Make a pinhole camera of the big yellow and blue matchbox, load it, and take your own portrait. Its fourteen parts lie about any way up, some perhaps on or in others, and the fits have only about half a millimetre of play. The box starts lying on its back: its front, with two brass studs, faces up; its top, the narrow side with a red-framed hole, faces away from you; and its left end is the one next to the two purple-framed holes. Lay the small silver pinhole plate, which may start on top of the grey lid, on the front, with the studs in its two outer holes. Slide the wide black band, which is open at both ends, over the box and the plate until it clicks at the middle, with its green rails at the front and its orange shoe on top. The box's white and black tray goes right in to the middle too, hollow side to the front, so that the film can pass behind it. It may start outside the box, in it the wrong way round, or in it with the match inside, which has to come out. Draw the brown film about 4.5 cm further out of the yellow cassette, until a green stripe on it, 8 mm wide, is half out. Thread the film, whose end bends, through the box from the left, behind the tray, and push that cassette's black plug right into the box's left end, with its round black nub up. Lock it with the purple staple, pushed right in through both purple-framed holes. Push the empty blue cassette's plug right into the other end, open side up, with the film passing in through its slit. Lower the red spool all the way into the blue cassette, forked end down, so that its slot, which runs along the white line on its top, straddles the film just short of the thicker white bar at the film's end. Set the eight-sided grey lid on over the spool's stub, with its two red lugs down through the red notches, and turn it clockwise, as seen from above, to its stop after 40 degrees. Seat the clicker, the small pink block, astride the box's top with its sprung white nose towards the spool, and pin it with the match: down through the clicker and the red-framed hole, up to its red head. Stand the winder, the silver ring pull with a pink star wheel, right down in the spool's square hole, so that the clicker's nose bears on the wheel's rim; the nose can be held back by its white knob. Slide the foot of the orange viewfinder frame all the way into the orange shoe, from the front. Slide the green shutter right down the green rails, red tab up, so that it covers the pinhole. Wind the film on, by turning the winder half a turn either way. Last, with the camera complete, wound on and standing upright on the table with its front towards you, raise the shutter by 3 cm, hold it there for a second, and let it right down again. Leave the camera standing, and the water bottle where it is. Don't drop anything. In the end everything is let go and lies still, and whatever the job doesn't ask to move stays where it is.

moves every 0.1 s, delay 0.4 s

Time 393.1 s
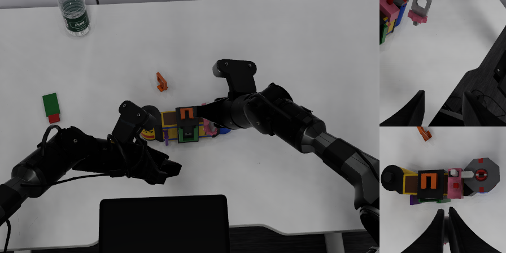C563 R513746381471584546596527512004 L492742350572567517559453434034

R504498515509502493497
R503501511506501495497
R503504509505501495497
R503506508505500495497
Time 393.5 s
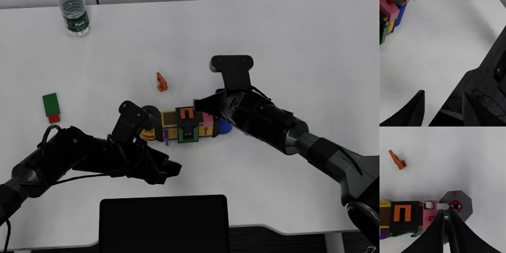C563 R516746388485579560599511509004 L492742350572567517559453434034

R503506508505500495497
R503508507504500495497
R503509506504500495497
R503508504503500496497
